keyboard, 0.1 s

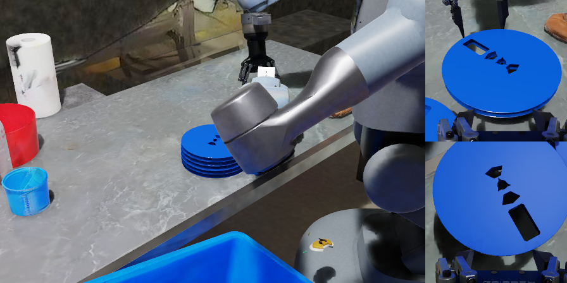R 138 659 1403, 8 95 -32, -98 1 -21, 71. L 144 661 1232, 12 64 76, 99 -2 -15, 72. Camera 742, 0 50 87, 100 0 0

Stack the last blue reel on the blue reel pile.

R> a7 s6 x1 L> a7 r1 s7 x2
